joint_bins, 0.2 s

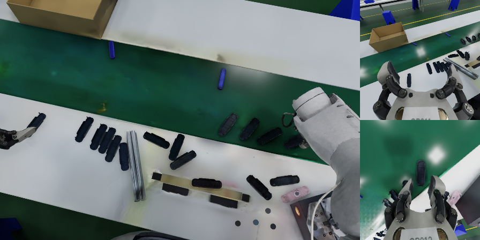R joints 27 -80 -83 -73 118 37 15, 541 -308 55, 18 -19 -96, -75 -66 -1, 39. L joints 108 -73 -145 -119 18 -50 -66, 357 440 249, 89 -37 -26, -39 -92 -1, 126. Camera 135 -21 975, 37 9 -92, 23 -97 0

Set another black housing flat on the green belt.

134 127 129 114 142 128 109 80 128 128 128 128 128 128 128 255
